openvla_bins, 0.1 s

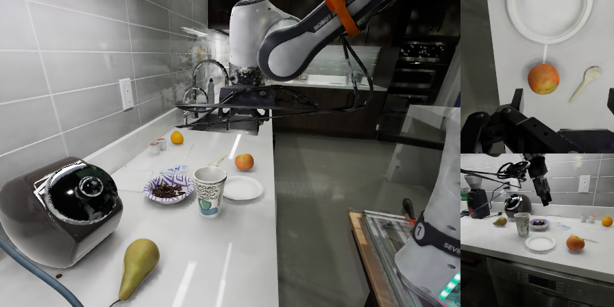R 39 -74 724, -1 73 68, -100 -6 5, 89. Camera 422, 4 -92 -40

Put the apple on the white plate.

131 128 138 122 128 128 255
